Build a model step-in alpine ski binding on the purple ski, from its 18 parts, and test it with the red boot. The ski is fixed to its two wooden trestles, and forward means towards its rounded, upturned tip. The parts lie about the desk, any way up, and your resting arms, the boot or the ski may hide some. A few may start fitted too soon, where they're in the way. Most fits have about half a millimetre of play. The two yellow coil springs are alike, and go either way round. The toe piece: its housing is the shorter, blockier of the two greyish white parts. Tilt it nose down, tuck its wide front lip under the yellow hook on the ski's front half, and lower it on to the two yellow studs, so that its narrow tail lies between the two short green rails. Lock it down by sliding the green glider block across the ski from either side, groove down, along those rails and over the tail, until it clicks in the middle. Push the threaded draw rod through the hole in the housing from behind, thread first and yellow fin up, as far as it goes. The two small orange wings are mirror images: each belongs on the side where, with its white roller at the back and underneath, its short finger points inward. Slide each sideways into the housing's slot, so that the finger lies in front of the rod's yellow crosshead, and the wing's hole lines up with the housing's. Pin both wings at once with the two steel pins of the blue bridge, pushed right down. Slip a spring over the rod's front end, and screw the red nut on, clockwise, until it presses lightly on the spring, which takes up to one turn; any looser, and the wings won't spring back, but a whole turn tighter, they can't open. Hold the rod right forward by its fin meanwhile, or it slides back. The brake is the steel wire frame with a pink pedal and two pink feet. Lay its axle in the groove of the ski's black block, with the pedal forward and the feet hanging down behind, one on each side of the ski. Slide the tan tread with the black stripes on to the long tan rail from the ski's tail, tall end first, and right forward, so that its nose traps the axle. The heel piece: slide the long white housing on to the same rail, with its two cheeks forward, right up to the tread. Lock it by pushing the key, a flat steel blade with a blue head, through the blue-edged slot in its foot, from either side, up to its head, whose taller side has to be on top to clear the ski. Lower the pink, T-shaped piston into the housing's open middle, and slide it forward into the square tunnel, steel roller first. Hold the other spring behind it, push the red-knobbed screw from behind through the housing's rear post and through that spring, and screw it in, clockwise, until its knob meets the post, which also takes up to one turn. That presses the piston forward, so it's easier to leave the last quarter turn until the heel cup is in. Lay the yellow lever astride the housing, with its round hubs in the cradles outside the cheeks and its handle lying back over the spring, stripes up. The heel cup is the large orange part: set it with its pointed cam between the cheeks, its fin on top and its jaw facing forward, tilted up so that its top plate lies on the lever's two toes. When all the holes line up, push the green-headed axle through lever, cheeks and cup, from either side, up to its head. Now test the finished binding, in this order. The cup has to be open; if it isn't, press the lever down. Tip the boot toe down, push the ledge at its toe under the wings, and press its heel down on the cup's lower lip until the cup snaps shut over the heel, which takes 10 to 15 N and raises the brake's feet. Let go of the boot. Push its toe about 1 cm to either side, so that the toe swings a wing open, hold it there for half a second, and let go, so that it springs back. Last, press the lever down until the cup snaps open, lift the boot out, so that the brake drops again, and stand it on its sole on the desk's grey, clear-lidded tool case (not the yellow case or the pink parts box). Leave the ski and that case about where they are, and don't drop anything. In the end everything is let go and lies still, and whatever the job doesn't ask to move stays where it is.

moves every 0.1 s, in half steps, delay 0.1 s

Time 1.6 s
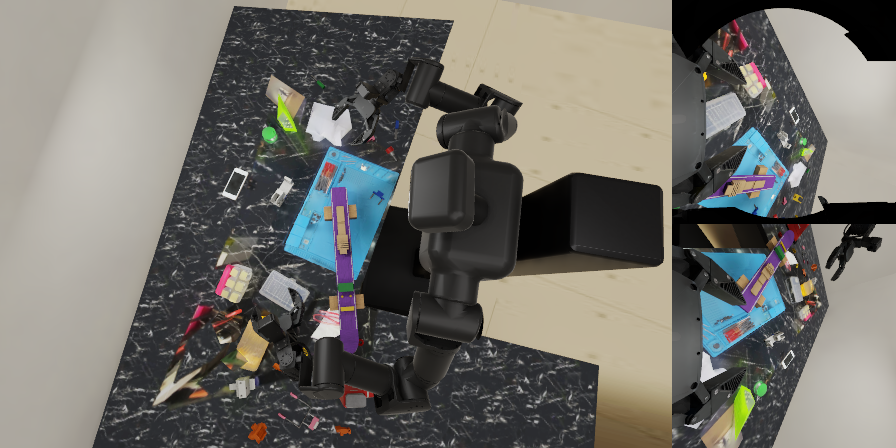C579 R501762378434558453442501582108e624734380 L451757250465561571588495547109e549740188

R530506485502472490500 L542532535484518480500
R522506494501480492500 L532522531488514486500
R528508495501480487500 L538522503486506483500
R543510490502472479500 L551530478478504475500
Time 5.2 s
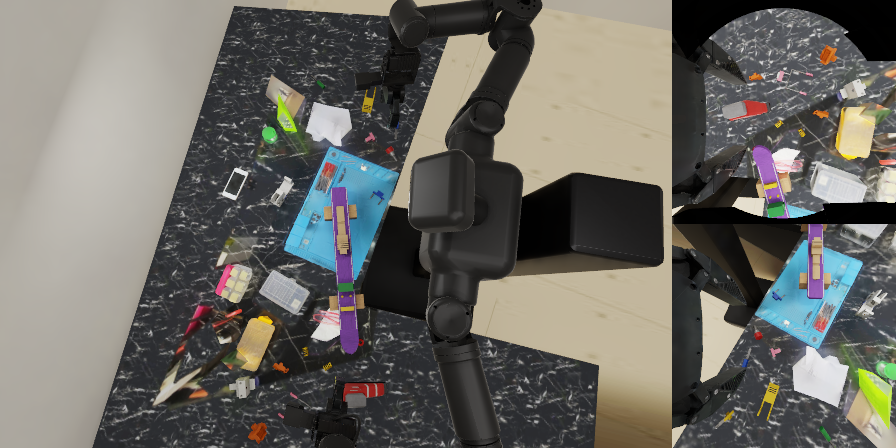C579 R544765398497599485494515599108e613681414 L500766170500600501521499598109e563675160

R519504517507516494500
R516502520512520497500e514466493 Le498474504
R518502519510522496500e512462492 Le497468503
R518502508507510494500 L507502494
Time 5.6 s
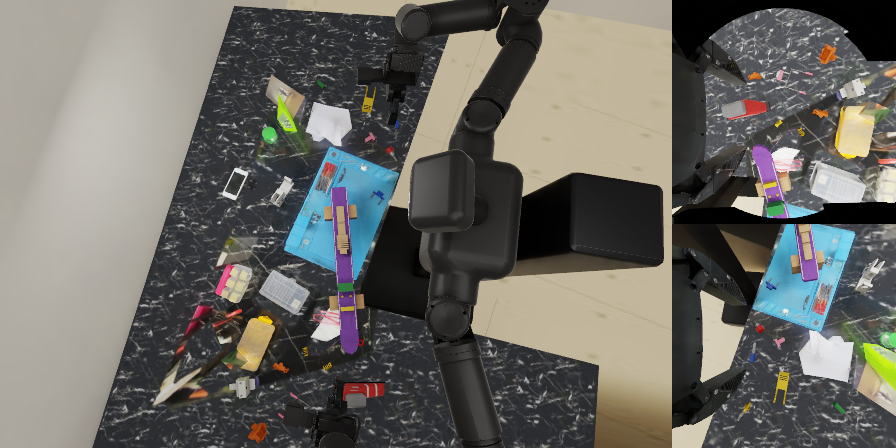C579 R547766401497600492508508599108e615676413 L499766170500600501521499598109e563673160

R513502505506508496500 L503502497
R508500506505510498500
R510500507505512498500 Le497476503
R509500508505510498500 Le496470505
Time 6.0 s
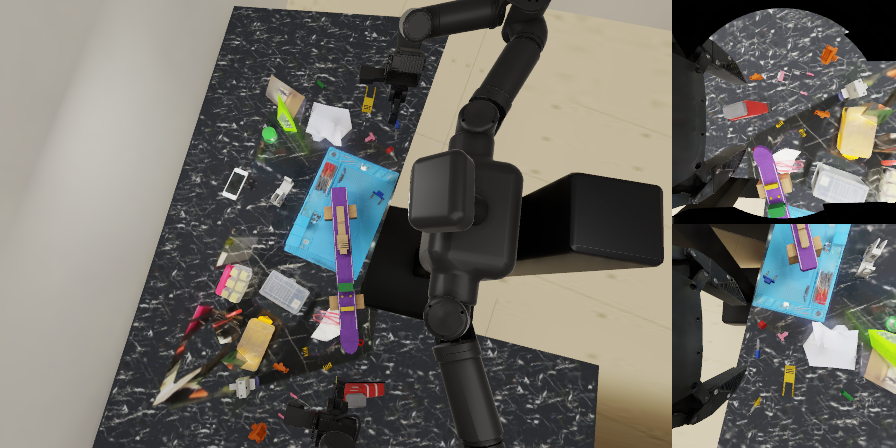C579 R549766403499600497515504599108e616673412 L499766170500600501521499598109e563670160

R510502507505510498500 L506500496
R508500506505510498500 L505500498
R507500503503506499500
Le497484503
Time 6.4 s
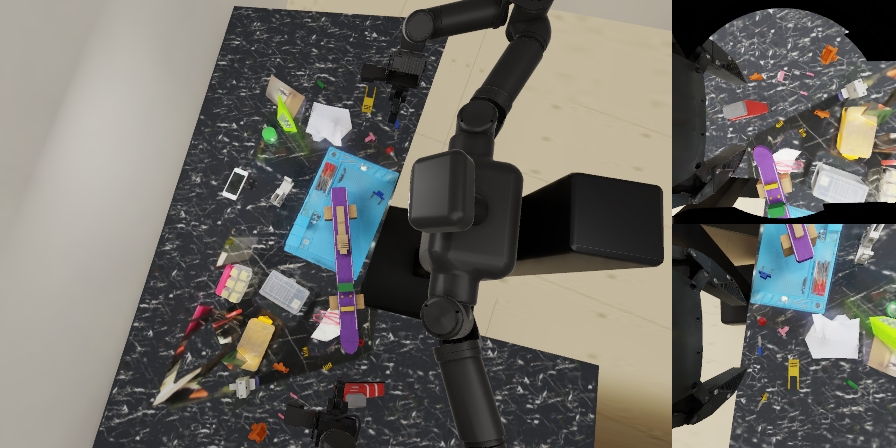C579 R550766405500600500521500598108e617672412 L500766170501600500521499598109e562667161

Re498490499 Le497484503
Re497490501 L503502497
hold
hold
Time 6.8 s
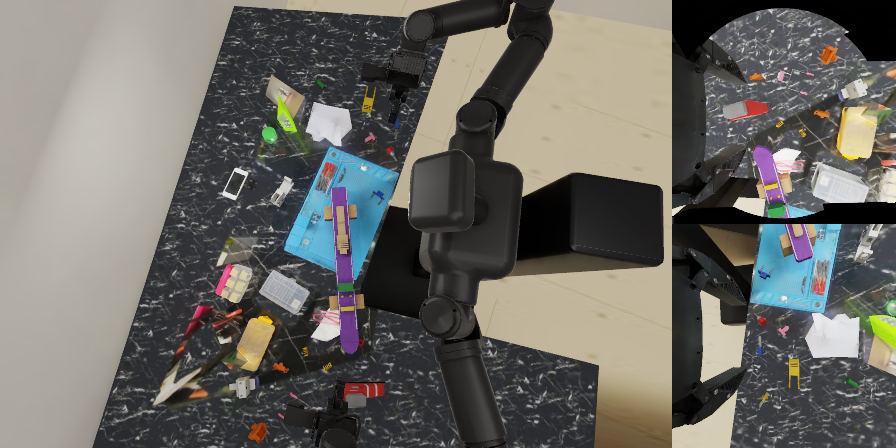C579 R550766405500600500521500598108e617671411 L500766169500600500521500598109e562666161

hold
hold
R492506473497492503460 L472510499499496506460
R484510445493482506460 L442520497500494511460
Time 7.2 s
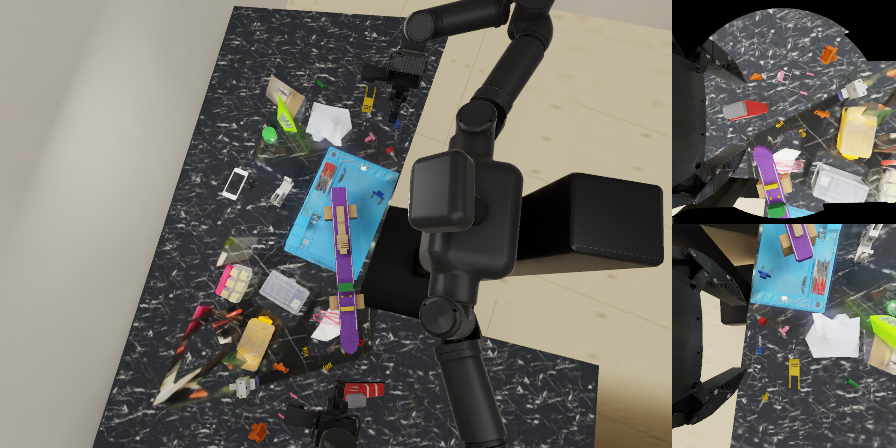C579 R550766403499600499519501598104e617671412 L497766169498600500520500598104e561667161

R481512431492476508463 L434526498502492512460
R486506455495486507478 L458516497501494507476
R486506455495486507493 L460516498499494506491
R480510444494480508500 L442522497500492511500
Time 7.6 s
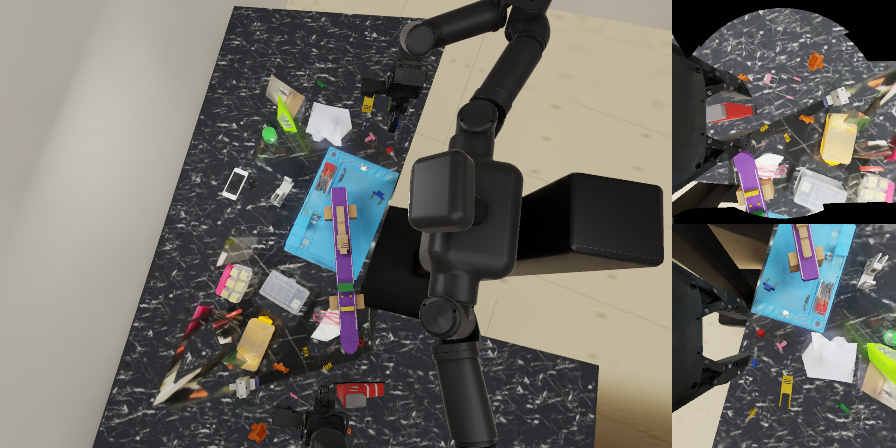C579 R547768393494600495507505600067e616673412 L486770169491600500515502599064e556670160

R480512429492478508500 L434526498502492512500
R489508454494486504500 L460516496501494507500
R489508454494484504500 L458516497501494509500
R482510445494480508500 L441522495500492511500
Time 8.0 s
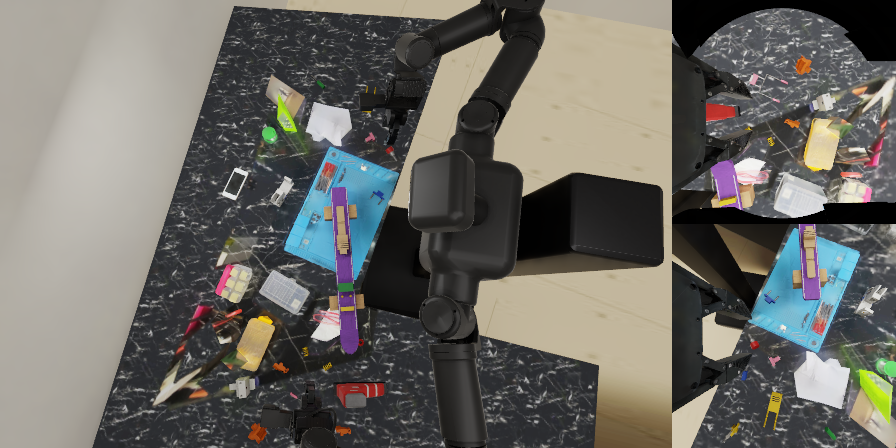C579 R544770382491599490494509599066e613675414 L475774169483599500511502599063e551674160

R482510429492478509500 L434526496500492511500
R489506454494486504500 L458518495499494508500
R489506454494484504500 L458518495501494509500
R483510443494480508500 L443522495500492511500
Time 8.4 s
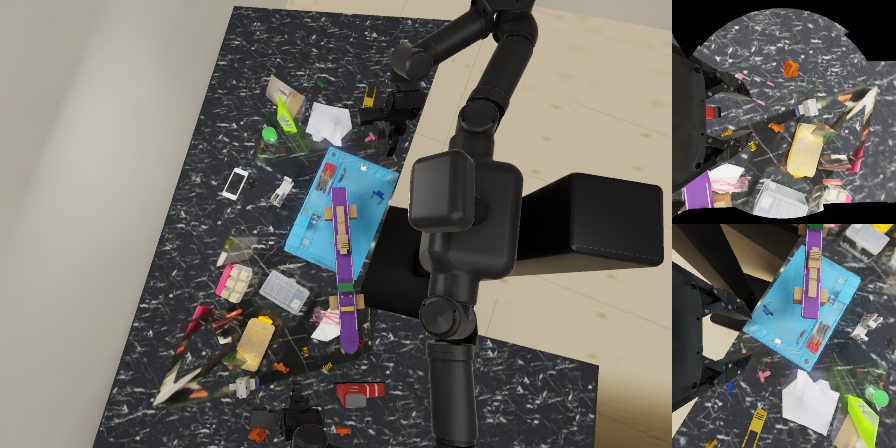C579 R541772371488598484481513597066e609677416 L464778168476597499506502600063e546677161

R482512429492478508500 L434526498500492511500
R492508453494486504500 L460518498501496507500
R491508455494484504500 L458518495501494507500
R486510442493480506500 L442522493500492511500
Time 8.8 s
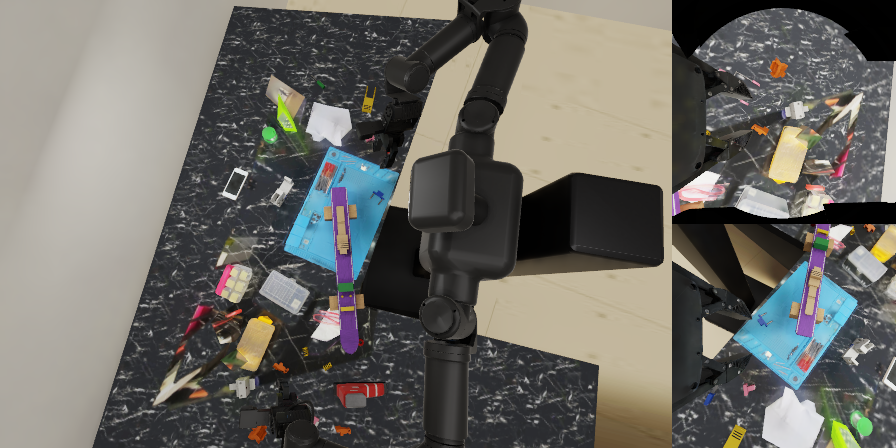C579 R537774360485597479468516594066e602679418 L453782168469595499501502600063e540682162

R486512431492478508500 L434526498499492513500
R494508454494486504500 L460518496499494506500
R496508453494484504500 L458518495501494507500
R486512442493480506500 L442522493500492511500
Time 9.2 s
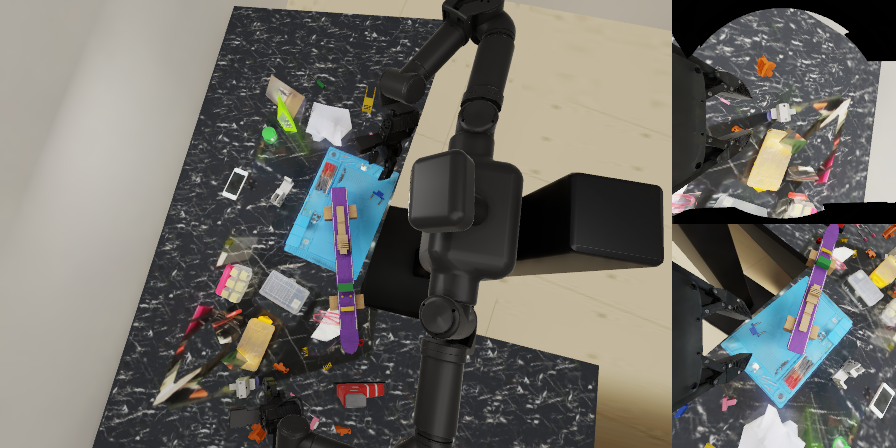C579 R534775350483595473456517588066e594682419 L441785167462592497496502600063e535686164

R488512430491478505500 L436528497500492511500
R493508456496486505500 L460520496499494506500
R493510456496486505500 L458518495501494509500
R488512441493480506500 L441522495502492512500
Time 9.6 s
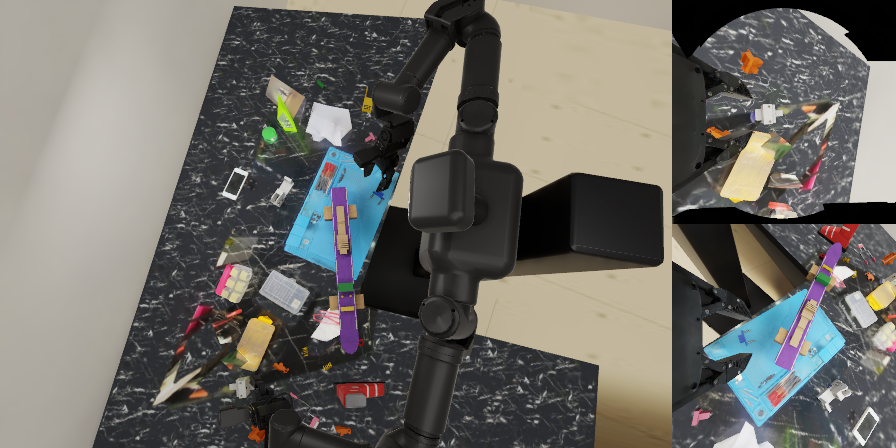C579 R531777339482593467445518581066e584686420 L430789167455589495492501600063e529691167

R488514430491476507500 L435528499502492512500
R492510457496486505500 L458518495499494506500
R495510456497486503500 L489508495
R486512440493480506500 L500502496
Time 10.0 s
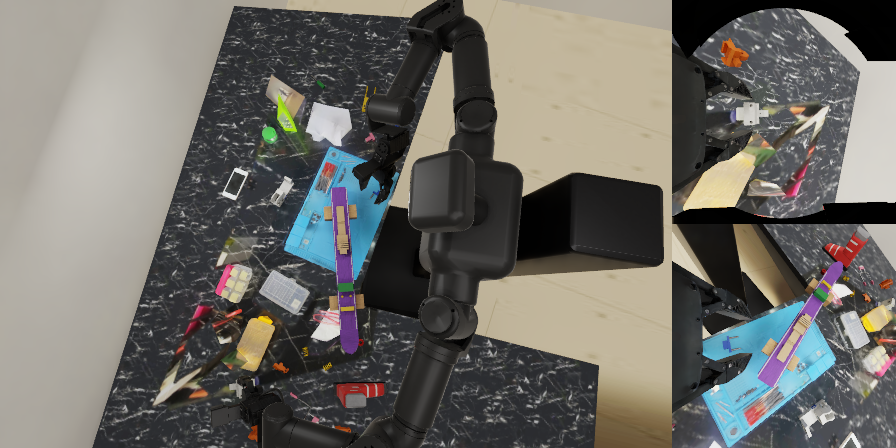C579 R528779328482590461434519573066e574690419 L422793167451587494488500599063e524696170

R484514430491478507500
R486514431492478508500e426516479
R486514431492476508500e423514476
R482514434494476508500
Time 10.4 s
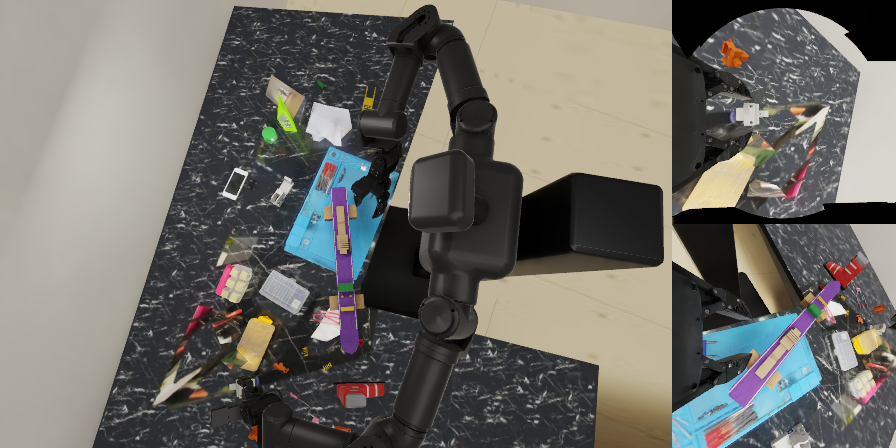C579 R525781313484586452421519559066e561694415 L422793167451587494488500599063e524696170

R480514435494478508500
R484514430492476508500
R486516431493478506500
R485516433493478506500
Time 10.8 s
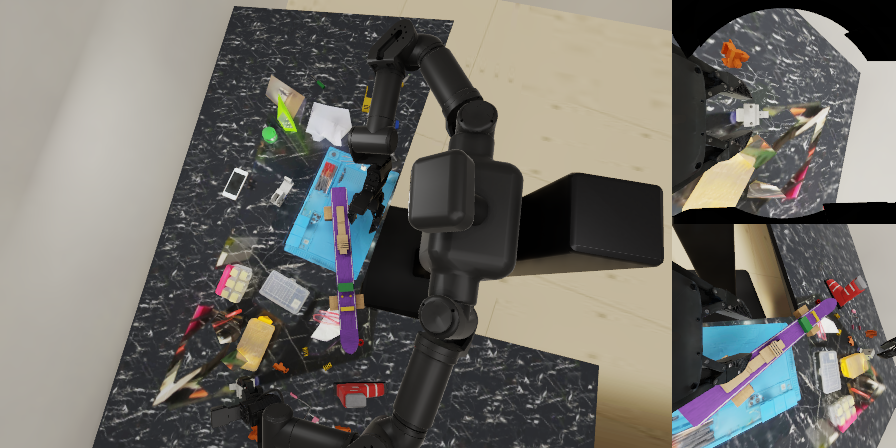C579 R521784299487583446412516545066e548699408 L422793166451587494488500599063e524696170

R483514432492476508500
R483514432494478508500
R483516432494478508500
R484516430492478508500
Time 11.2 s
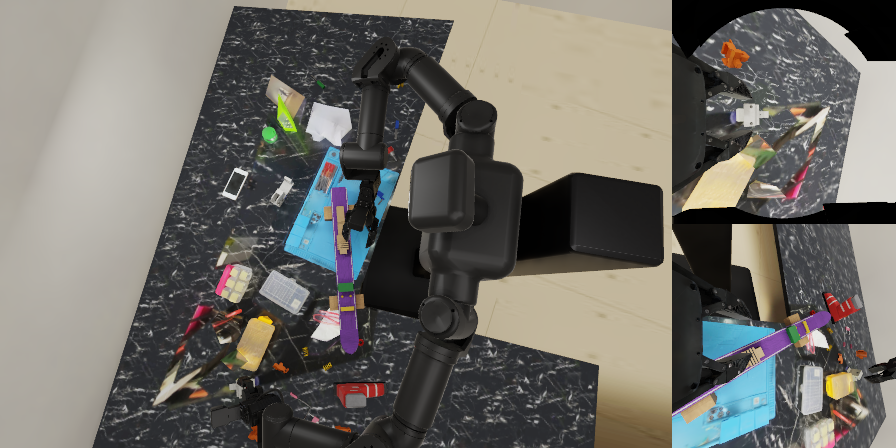C579 R517786285492579439405511528066e537703400 L422793166451587494488500599063e524696170

R485516433492478508500
R485516433492478508500
R484516435494478508500
R485516439495480507500
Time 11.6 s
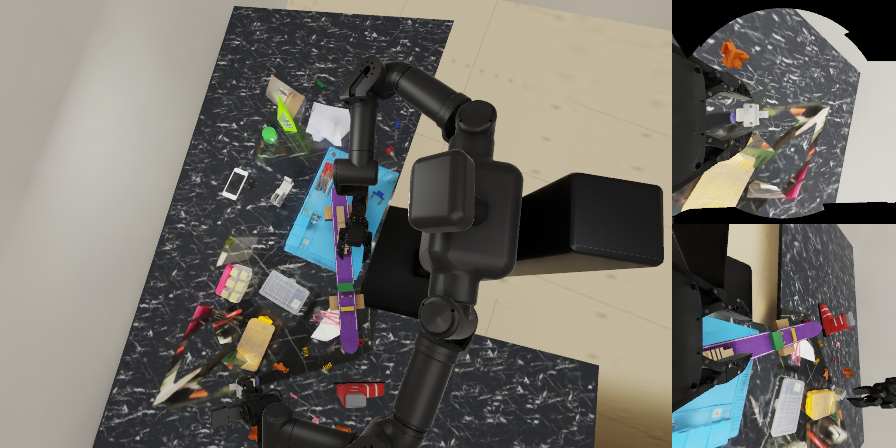C579 R513788271497575434401506511066e530706391 L422793166451587494488500599063e524696170

R490510461497488503500
R493510471498490504500
R492510468498488506500
R492508468497490503500
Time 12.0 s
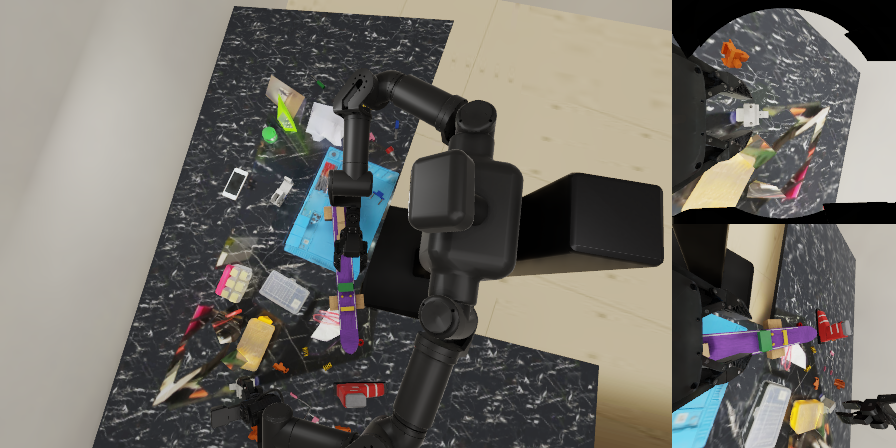C579 R511790263501573432400503502066e525708384 L422793166451587494488500599063e524696170

R493508475497492501500
R495508481499494502500
R497508486499496502500
R499506487499496502500
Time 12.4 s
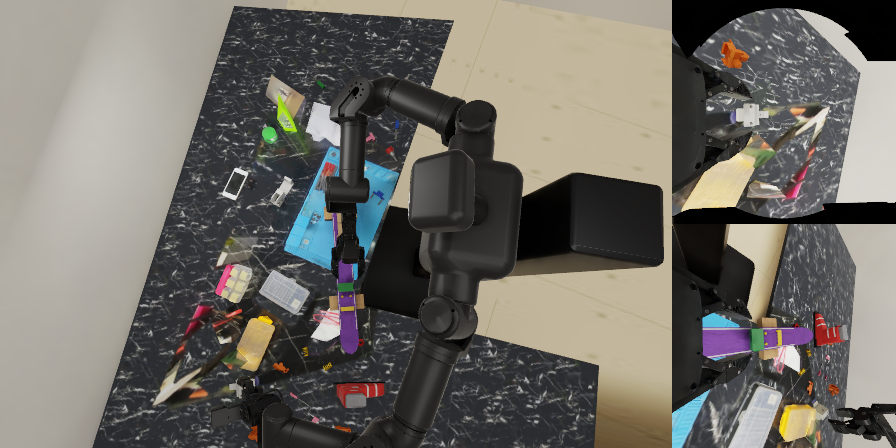C579 R510790258503572430400501497066e523709380 L422793166451587494488500599063e524696170

R498506490
R498504488499496502500
R498504490
R498506490499496502500
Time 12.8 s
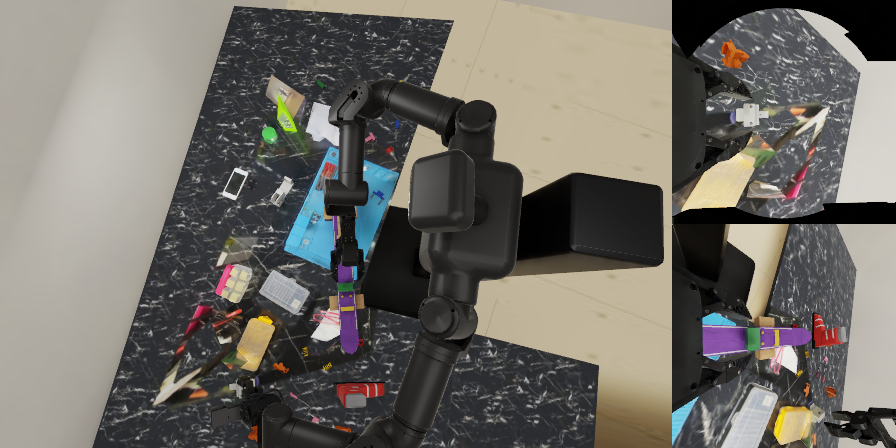C579 R509791256504571430400500495066e522710378 L422793166451587494488500599063e524696170

R499504493
R501504498
hold
hold
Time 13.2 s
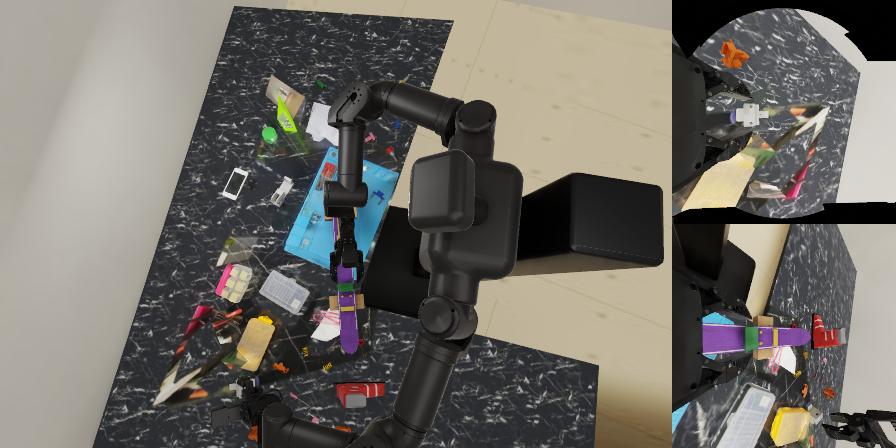C579 R509791255504571430400500493066e522710377 L422793166451587494488500599063e523696170

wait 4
L493514501
L487526501
L487530501
L491524496499500502500
L497518497
